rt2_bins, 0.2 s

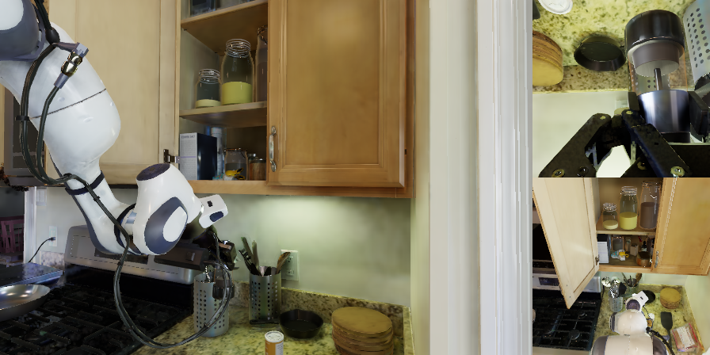R 691 1 288, 70 -3 -71, 4 100 0, 47. Camera 18 -440 512, 91 42 1, 42 -91 1

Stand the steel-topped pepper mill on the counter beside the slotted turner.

0 130 121 86 127 128 125 232
